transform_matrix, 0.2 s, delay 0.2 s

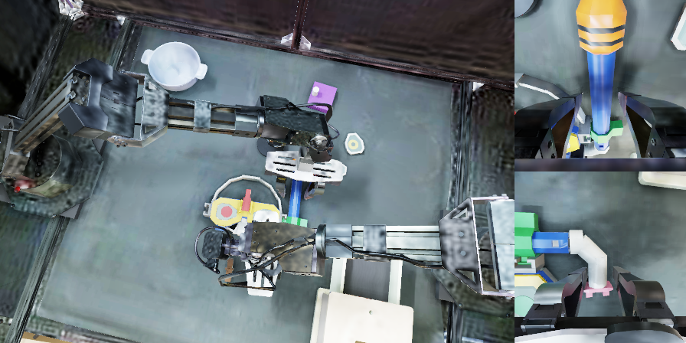R -87 -40 23, -8 -14 -99, -99 -10 10, 30. L 61 -65 16, -27 -1 -96, 7 -100 -1, 40. Camera -101 -10 727, 26 5 -96, 21 -98 1
right matrix: 0.111 -0.990 -0.084 -0.087 -0.986 -0.099 -0.136 -0.040 0.127 0.098 -0.987 0.023; gripper: 0.030
left matrix: 0.960 0.066 -0.271 0.061 0.065 -0.998 -0.012 -0.065 -0.271 -0.007 -0.962 0.016; gripper: 0.040

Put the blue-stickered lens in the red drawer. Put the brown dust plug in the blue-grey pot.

right matrix: 0.102 -0.991 -0.081 -0.083 -0.986 -0.090 -0.141 -0.044 0.133 0.094 -0.987 0.062; gripper: 0.029
left matrix: 0.960 0.068 -0.270 0.062 0.066 -0.998 -0.019 -0.064 -0.271 0.000 -0.963 0.056
